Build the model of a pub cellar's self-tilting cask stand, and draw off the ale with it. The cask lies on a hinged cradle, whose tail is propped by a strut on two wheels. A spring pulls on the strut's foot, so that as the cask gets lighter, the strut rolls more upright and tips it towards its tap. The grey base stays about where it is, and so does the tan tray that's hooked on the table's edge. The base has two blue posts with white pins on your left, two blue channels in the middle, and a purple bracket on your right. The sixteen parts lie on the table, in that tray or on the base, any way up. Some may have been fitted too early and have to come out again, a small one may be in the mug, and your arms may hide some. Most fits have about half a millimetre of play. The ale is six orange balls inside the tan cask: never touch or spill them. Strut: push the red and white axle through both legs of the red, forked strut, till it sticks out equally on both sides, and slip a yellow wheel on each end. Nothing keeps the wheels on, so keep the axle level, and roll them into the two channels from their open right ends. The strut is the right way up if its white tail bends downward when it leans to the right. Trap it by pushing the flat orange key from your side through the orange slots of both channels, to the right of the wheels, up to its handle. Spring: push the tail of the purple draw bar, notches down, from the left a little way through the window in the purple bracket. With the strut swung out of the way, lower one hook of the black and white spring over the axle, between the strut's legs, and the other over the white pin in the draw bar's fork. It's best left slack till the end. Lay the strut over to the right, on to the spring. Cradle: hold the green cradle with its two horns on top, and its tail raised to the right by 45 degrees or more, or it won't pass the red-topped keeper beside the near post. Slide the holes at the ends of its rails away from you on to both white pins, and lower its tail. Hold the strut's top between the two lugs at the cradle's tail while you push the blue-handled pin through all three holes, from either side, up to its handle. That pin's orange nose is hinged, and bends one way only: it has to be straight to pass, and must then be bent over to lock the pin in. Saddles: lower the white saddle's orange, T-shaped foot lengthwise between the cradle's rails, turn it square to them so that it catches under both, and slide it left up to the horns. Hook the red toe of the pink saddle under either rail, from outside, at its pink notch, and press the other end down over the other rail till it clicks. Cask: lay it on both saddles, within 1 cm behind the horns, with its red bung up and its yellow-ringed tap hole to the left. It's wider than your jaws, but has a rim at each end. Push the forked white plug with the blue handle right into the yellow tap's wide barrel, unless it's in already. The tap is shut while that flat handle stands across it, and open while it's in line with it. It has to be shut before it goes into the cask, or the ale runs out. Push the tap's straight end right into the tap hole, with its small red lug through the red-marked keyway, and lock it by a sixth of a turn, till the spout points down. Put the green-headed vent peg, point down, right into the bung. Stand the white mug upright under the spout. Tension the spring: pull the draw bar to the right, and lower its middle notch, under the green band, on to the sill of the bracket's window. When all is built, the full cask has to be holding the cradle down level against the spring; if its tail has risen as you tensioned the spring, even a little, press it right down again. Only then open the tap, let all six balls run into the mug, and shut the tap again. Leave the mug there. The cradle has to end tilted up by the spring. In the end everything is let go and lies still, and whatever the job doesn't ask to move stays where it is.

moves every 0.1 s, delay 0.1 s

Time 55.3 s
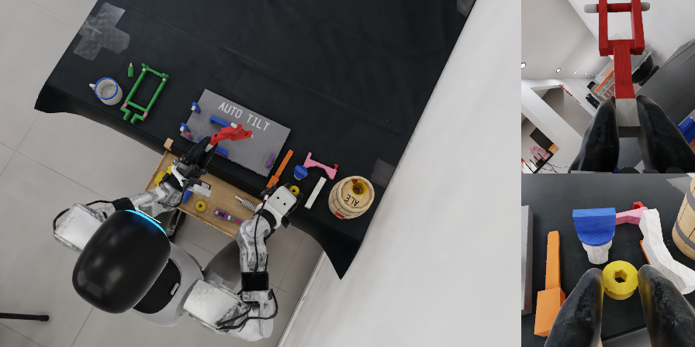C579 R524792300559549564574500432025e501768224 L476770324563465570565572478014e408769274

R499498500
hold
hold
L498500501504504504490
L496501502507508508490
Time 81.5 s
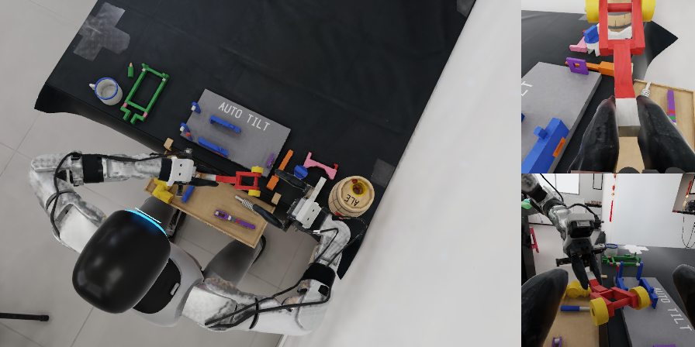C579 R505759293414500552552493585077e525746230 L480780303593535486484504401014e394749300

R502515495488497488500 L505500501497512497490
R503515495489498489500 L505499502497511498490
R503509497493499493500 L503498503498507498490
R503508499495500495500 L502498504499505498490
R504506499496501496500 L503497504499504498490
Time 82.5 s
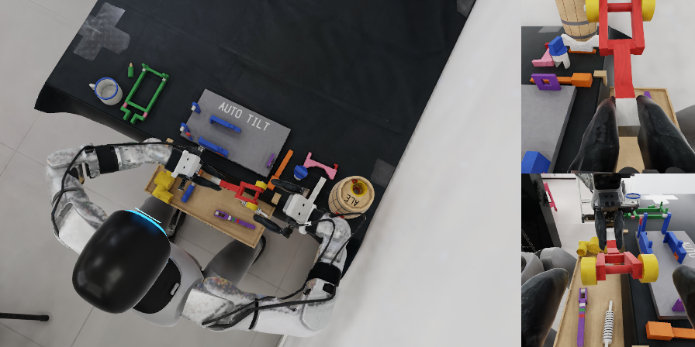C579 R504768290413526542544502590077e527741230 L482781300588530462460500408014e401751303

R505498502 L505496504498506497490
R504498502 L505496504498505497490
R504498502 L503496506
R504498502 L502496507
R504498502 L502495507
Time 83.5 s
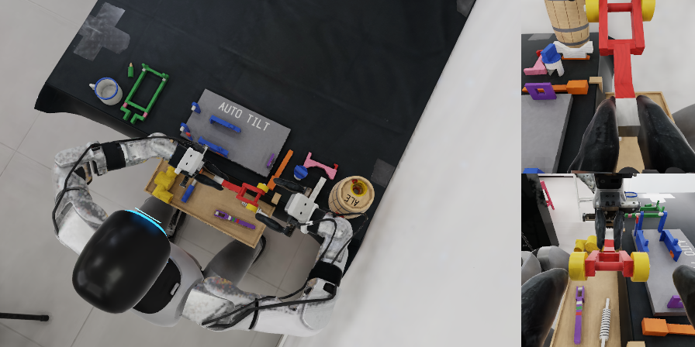C579 R505768290414527543545501589077e527741230 L483780300586526456454499411014e404752304

L500499502
hold
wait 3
R495502502
R491503503
R489505503499500499500
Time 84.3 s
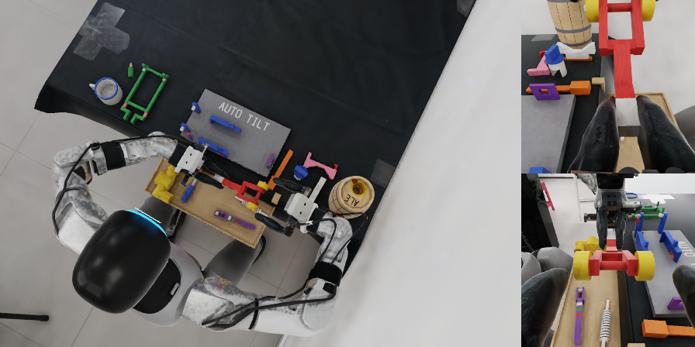C579 R505767291414526544546500589077e527741230 L483780301586526456455499411014e404752304

R491506501
R493506500
R494505500
R493506501
R492506501
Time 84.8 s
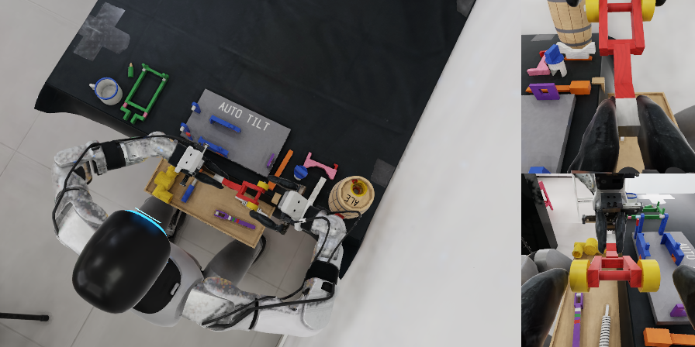C579 R502768292414527544546501589077e527741230 L483780301586526456455499411014e404752304

R492506501
R493505501
R494504500498499500495
R496504499498499500495
R497503499499499500490
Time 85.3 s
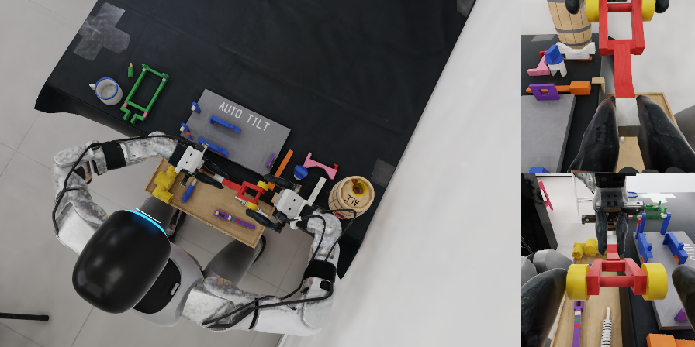C579 R500770293414527544546502589073e527741230 L483780301586526456455499411014e404752304

R499502499500499499490
R499502499500499499490
R499502499500500499490
R499502500500500499490
R499501500500500500495
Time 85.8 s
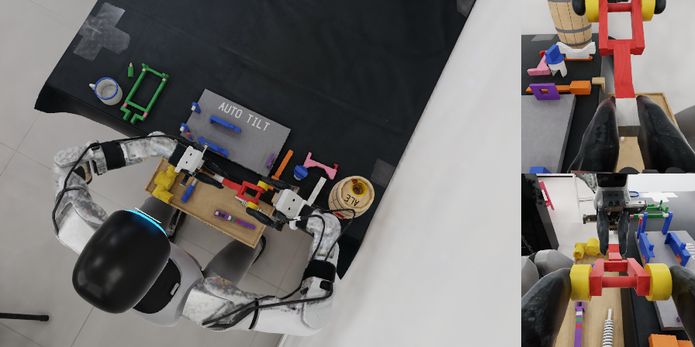C579 R500770293414528544546502589066e527741230 L483780301586527456455499411014e404752304

R499501499500500500495
R500501500500500500495
R500501500500500500505
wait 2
R500500500500500500514
R500500500500500500513
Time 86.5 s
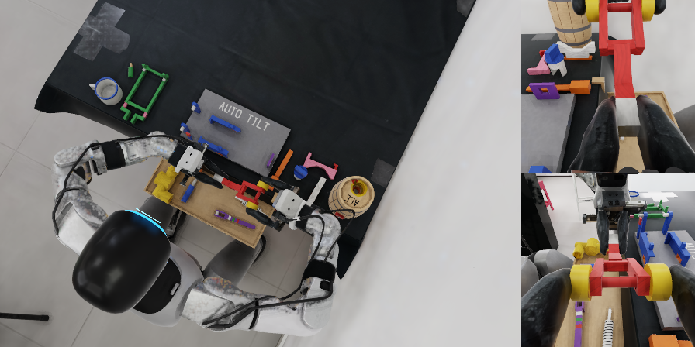C579 R499770292414528543545501589069e527741230 L483780301586527456455499411014e404752304

R500500500500500500509
hold
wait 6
R508497496
R516494492
R521488494
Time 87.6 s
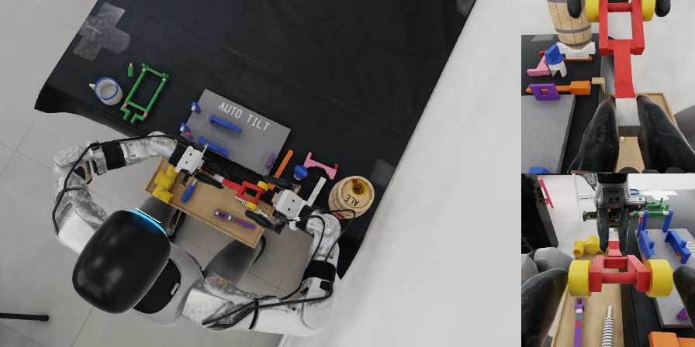C579 R501770291414529543545502589077e527741231 L483780301586526456455499411014e404752304

R521484497
R516479508500501500500
R512475517499502499500
R508474527498502498500
R506476531497502498500
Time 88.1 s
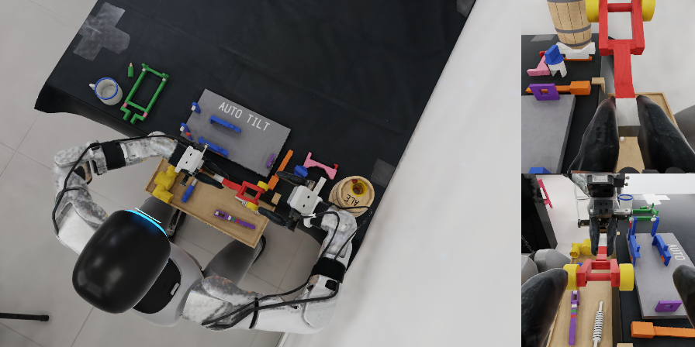C579 R507761296415529544546500589077e528738234 L483780301586526456455499411014e404752304

R504487522497502499500
R503494523495502497500
R503494529495502496500
R502494525496501496500
R502504524495501495500 L495487496502500503490
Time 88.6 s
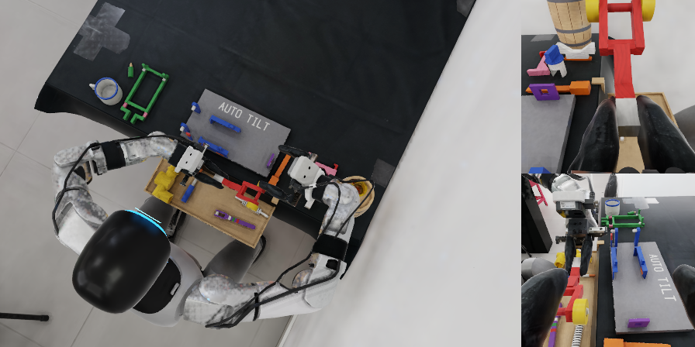C579 R507754309417534544547502588077e528736245 L483780301586526456455499411014e403751304

R500509528494501493500 L490474493504500506490
R499507526496500494500 L491474493503500506490
R500517522494501491500 L492472495504500509490
R497525522494500490500 L490470499506500512490
R496520518496499492500 L490478501505500511490
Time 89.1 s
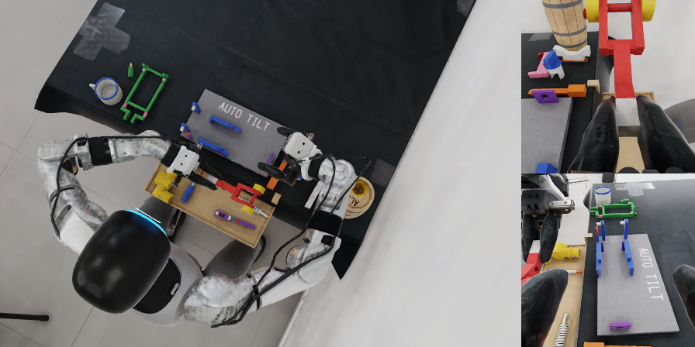C579 R505760319420544540547504588077e525736256 L479769300582540458454500411014e398742307

R497524514497499491500 L492482502504500511490
R497529512497499490500 L491484507506499513490
R495523510498499492500 L492487508506498511490
R496525507498499491500 L492491509505498512490
R495530505498499491500 L491492513506498514490
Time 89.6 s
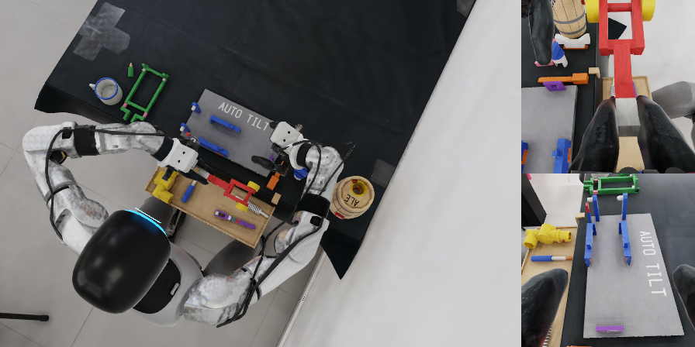C579 R503771323424553538547504588077e521739263 L476762300574555461453499412014e398731311

R495525504498499493500 L493493513506498511490
R496528500499499494500 L492497514505498512490
R494531497499499494500 L493499518506498514490
R493525497499498495500 L495499518506498511490
R497511499500499496500 L494504522506497513490
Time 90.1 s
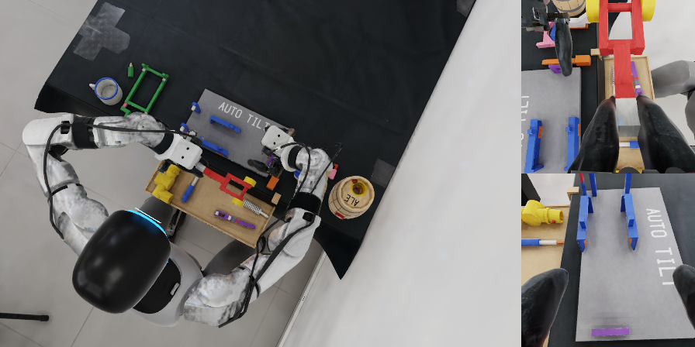C579 R500784323428560536546503589077e518743264 L474759304562571466452500412014e402726314

R500502501501499497500 L493506526508497515490
L495508533510497518490
L494513535510496519490
L495519539510496519490
L496523542511496519490
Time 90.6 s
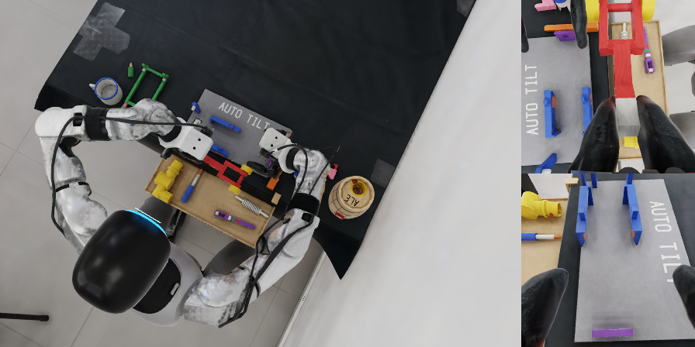C579 R500785323429561536546502589077e518743264 L472763314543587475452499413014e410723317

L498526543510496517490
L498524540509496514490
L498520535508497511490
L499515529507497507490
L501512524506498505490
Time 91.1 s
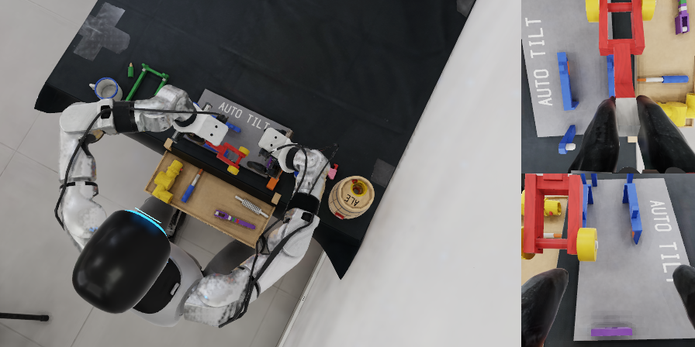C579 R500784323429561536546501589077e518743264 L472773326525595484453497412014e419723319

L501510521505498503490
L501507517504498503490
L500504515504498502490
L500504513503498502490
L501502513503498501490
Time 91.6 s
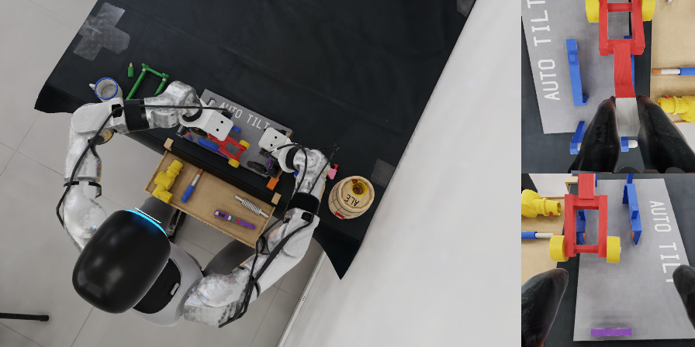C579 R500784323429561536546501589077e518743264 L473777330522597486453498412014e423725319

L501502512503498501490
L500502512503498501490
L500502511503499501490
L500502511503499501490
L499501509503498500490
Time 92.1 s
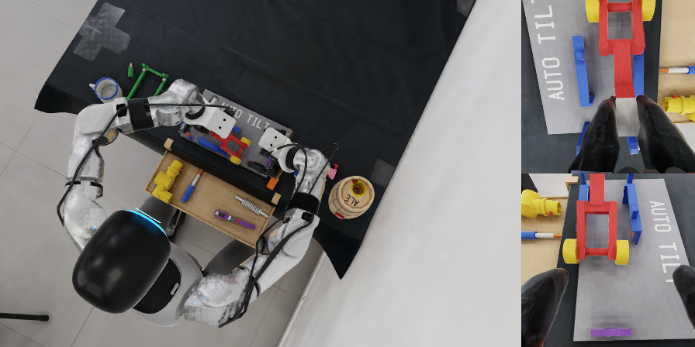C579 R500784323429561536546501589077e518743264 L474779332521597487453498412014e424725319

L498500508502498500490
L498499508502498500490
L497499509502497501490
L497499508502498501490
L497499508502498501490
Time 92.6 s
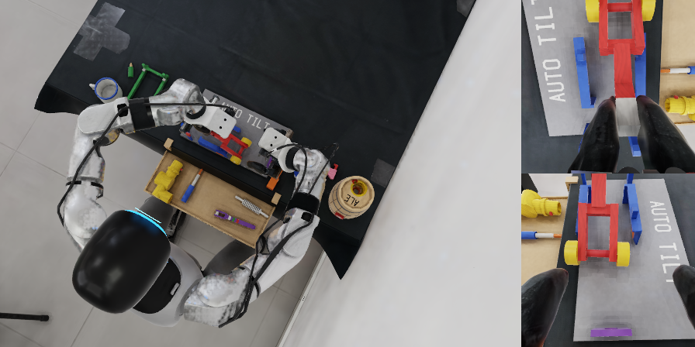C579 R500784323429561536546501589077e518743264 L474779332521597486453498412014e425726319

L498499507503498501490
L498499506503498501490
L498500505
L498500504
hold
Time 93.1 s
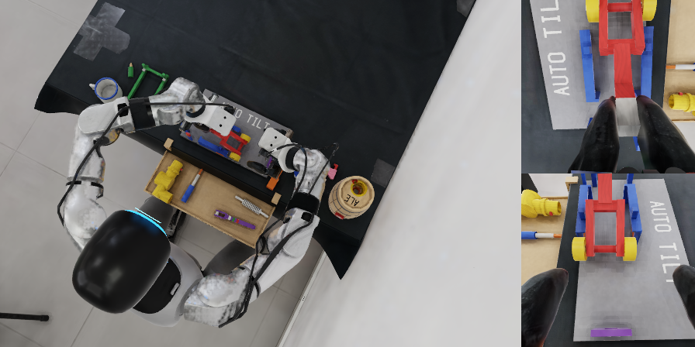C579 R500784323429561536546501589077e518743264 L473779335520598491456500410014e425726319

L502499496
L503500496
L502500497
L502500498
L501500498
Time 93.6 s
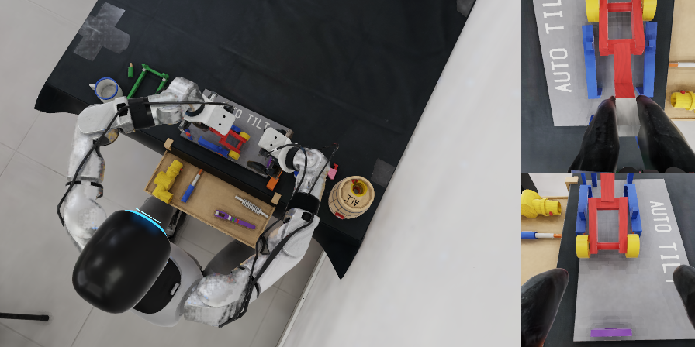C579 R500784323429561536546501589077e518743264 L473779335520598490455501411014e425726319

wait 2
L500502500
L499505500499499499490
L499506500
L500505501
L500504502
L500505502500499499490
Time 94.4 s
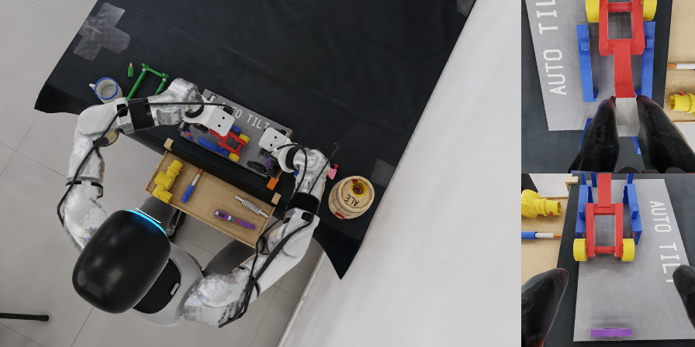C579 R500784323429561536546501589077e518743264 L473781334520597489455499411014e424727319

L499505501
L500502501
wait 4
L501500502
L500500503
L500500502
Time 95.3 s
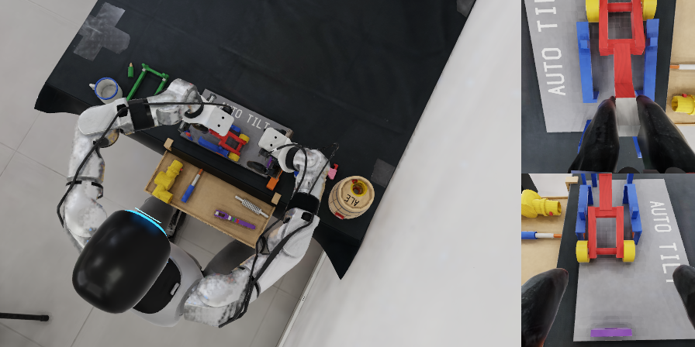C579 R500784323429561536546501589077e518743264 L473783335521597489456499410014e424728319

hold
hold
hold
L497500502
L494501503500500499490
L491501505
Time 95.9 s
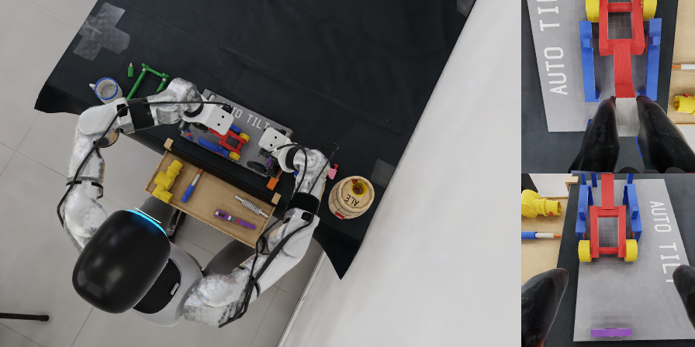C579 R500784323429561536546501589077e518743264 L472782335522597489456500410014e423728319

L489502505499499498490
L491501504
L492501504
L494501503499500499490
L496501502
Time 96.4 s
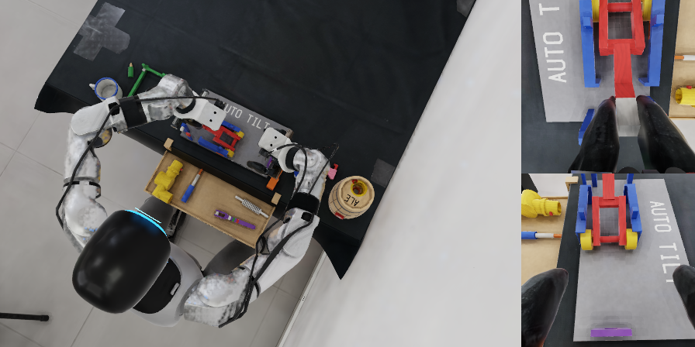C579 R500784323429561536546501589077e518743264 L469783337524596488456500410014e420728319

L495501502
L495501502499500499490
L493501503
L494501503
L496501502
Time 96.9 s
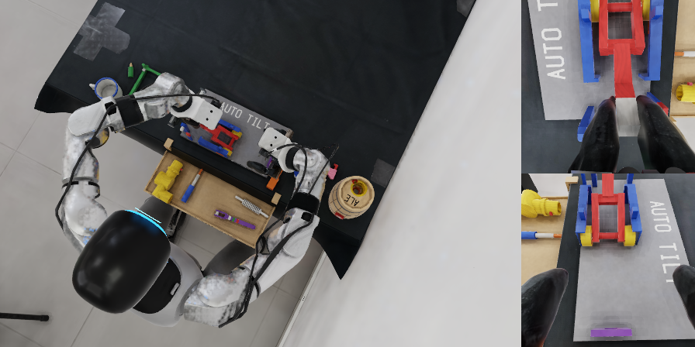C579 R500784323429561536546501589077e518743264 L467783338525596487455500411014e419728318

L498501501
L498500501
L498500501
hold
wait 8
L494502502499500497490
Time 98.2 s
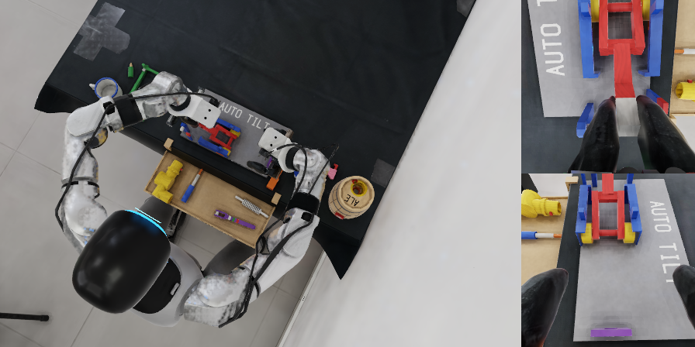C579 R500784323429561536546501589077e518743264 L466783338525596487456500410014e418729318

L489504505498500495490
L487504507497500494490
L488504507497500494490
L486504507497500495490
L485504508498500495490
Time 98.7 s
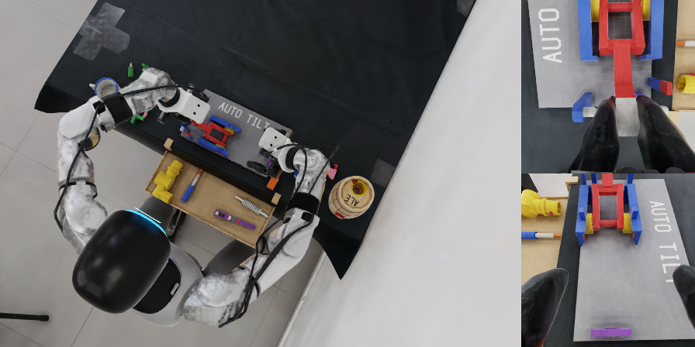C579 R500784323429561536546501589077e518743264 L461785341532593484457499410014e414730317

L491503505499501497490
L494505503497500494490
L495508502496500491490
L496508502495500490490
L498507501496501491490
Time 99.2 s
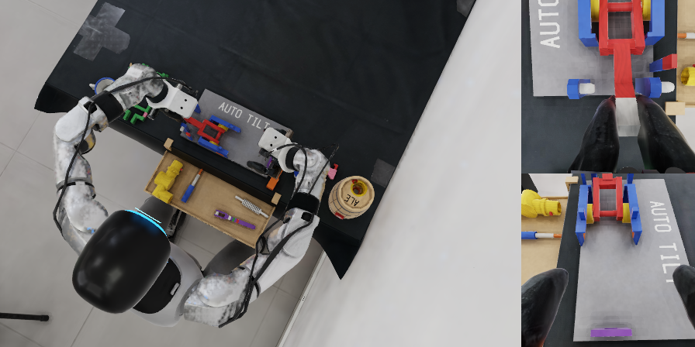C579 R500784323429561536546501589077e518743264 L457788343541589480456500410014e412733316

L499507500496501493490
L499506500496500493490
L500506499496500493490
L499506499496500493490
L500506500497500494490
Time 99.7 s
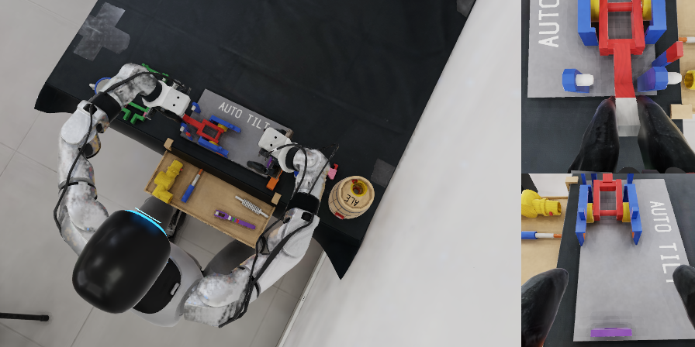C579 R500784323429561536546501589077e518743264 L456790343550583475456499410014e413737316

L500504500498500496490
hold
hold
hold
L501501498
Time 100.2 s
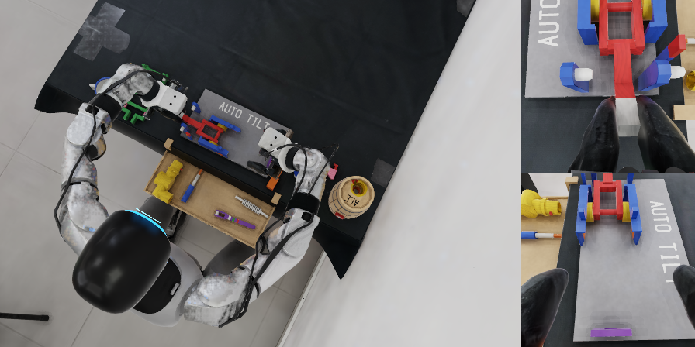C579 R500784323429561536546501589077e518743264 L456791343553581474456500410014e415739315

L501501499
hold
hold
hold
hold
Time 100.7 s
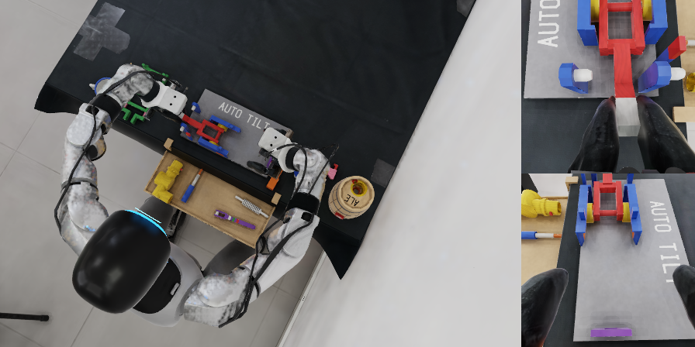C579 R500784323429561536546501589077e518743264 L456791343553580474456499410014e414739315

L500500499500501500514
L500500499500501500509
L500500499500501500506
hold
hold
hold
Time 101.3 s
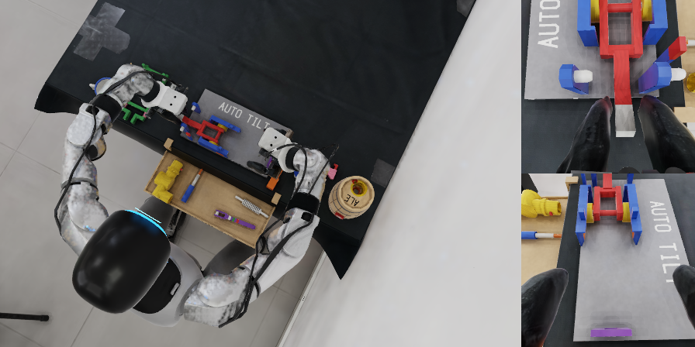C579 R500784323429561536546501589077e518743264 L456791343553580474456500410022e414738315

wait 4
R498498496501495496461 L500491500
R497496492502490491461 L500482500
R497498489503486487474 L500476500
R497500489503485487493 L502474500
R497502489503485487500 L503482500
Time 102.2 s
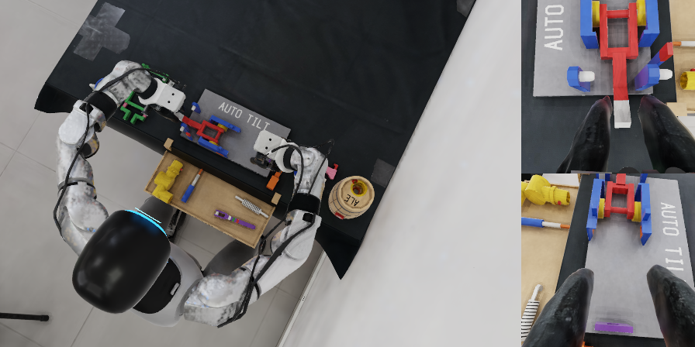C579 R499783320432568528533493594039e520741263 L455785343552581474456500410022e411736316

R499502488503485487500 L502490500
R500503488503485486500 L502496500
R500503488503485486500 L501497501
R501503488503485487500 L501497501
R502503489503485487500 L501497501
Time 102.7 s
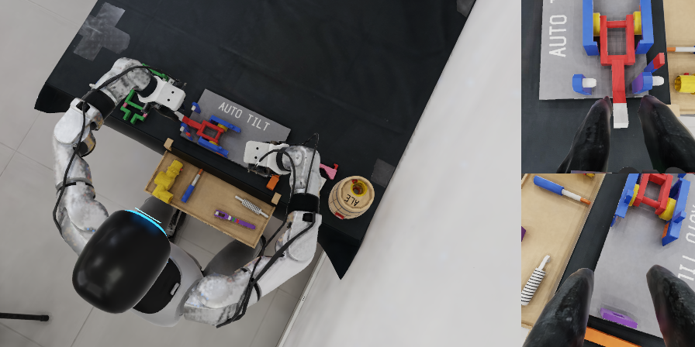C579 R499784315442579518508484598039e521738262 L456783343552581474456499410022e410734316

R502504489504485487500 L501498501
R503504489504485487500
R504504490504485487500
R504503491504485487500
R505504490504485487500
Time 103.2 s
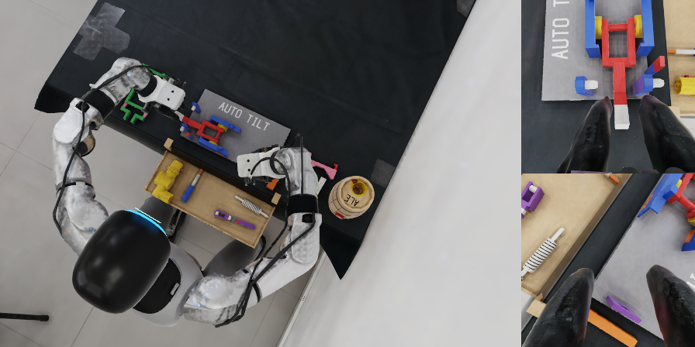C579 R499786311454588510482479596039e523736261 L456783343553580474456500410022e410734316

R505504490504485487500
R506504491504485487500
R506504492504485487500
R507505492504485487500
R507504492504485487500
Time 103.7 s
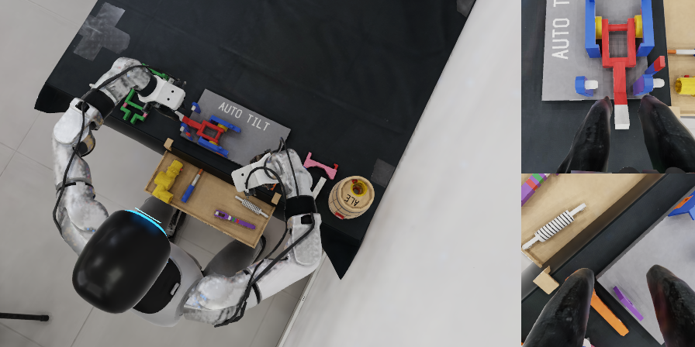C579 R501787307469595507457480588039e524734260 L456783343553580474456500410022e410734316

R508504493504485487500
R508504493504486487500
R509504494504486487500
R509504494504486487500
R509504495504485487500
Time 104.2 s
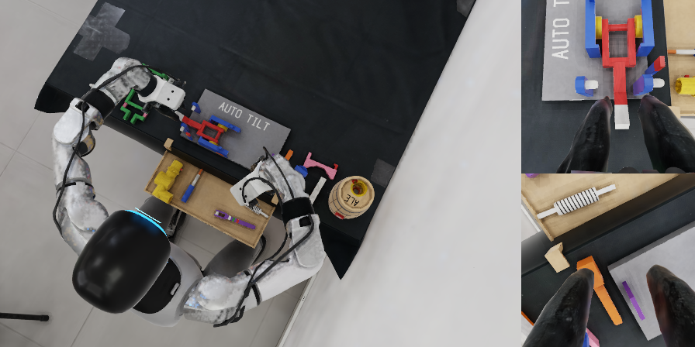C579 R504789304485599508436485575039e525732259 L456783343553580474456500410022e410734316

R510504495504485487500
R510504496504486487500
R509504496503487488500
R507503498503490491500
R507503499503492492500
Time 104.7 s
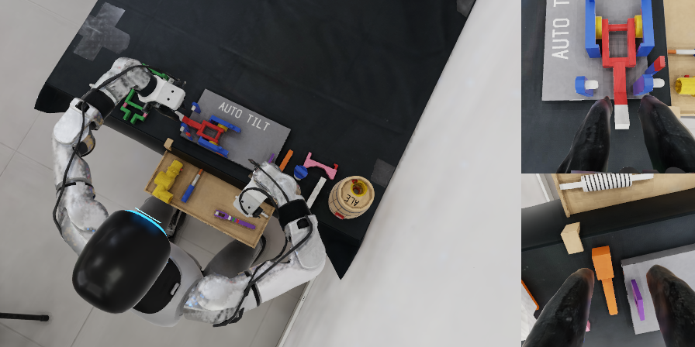C579 R507791302500599511420494559039e525732258 L456783343553580474456500410022e410734316

R507504499503494493500
R506505499502493493500
R506505498502493493500
R505504498501496495500
R503503499
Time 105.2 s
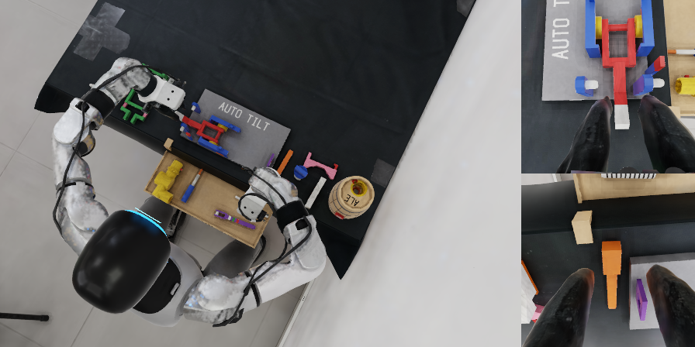C579 R508792302508599515413499550039e526732257 L456783343553580474456500410022e410734316

R503502499
R502502499
R502502499
R502502499
hold
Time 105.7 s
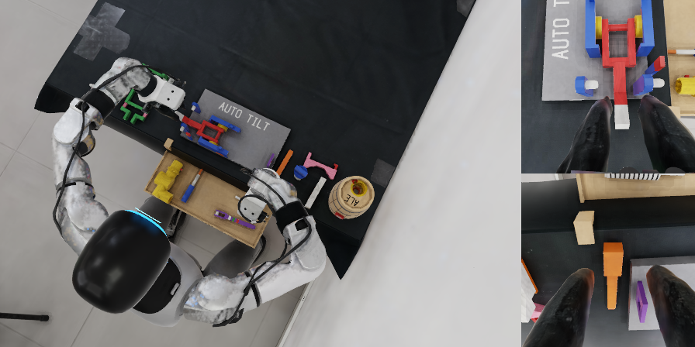C579 R509792302509599515413500550039e526732257 L456783343553580474456500410022e410734316

hold
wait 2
R501506501
R502512502
R502515502
R502514502
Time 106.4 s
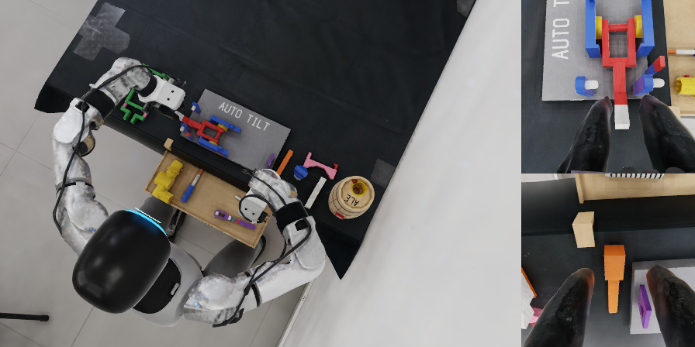C579 R509795302509598515414500551039e525733257 L456783343553580474456500410022e410734316

R502511501
R501507500
R500506499
R499507500
R500508500
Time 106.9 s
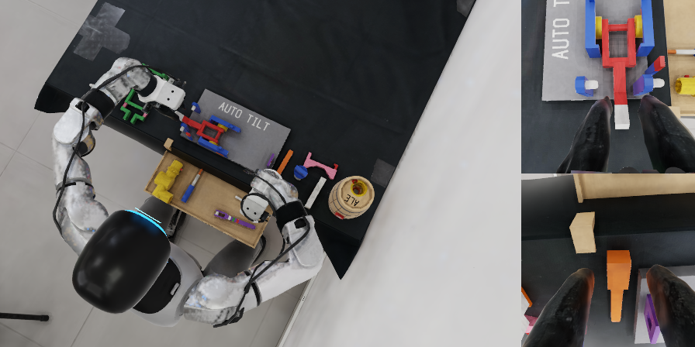C579 R510798303509598515414500551039e525735258 L456783343553580474456500410022e410734316

R500508500
R500507499
R499505500500499500461
R499503499500499500461
R499502499500499500475
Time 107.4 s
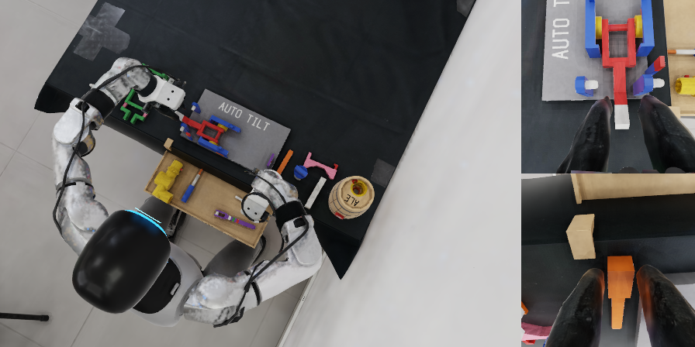C579 R510800303509598516414500551018e524736258 L456783343553580474456500410022e410734316

R499501499500499500483
R499501499499500500483
R499501499499500500483
R499501499
hold
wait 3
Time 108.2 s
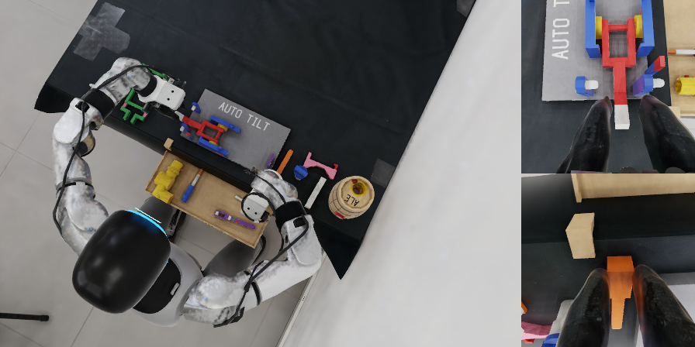C579 R511800303509598516414500550018e524735258 L456783343553580474456500410022e410734316

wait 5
R499495499
R499489499
R499478500
R501468502
R501474504
R500485503
R500493503
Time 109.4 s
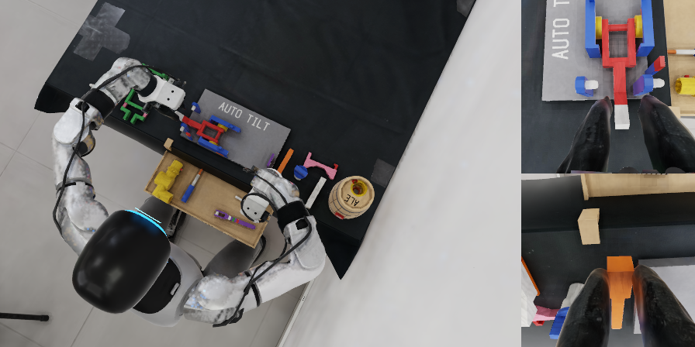C579 R510794302509599514413500550018e525732257 L456783343553580474456500410022e410734316

R501494504
R501494505
R502494505
R501495503
R501497502
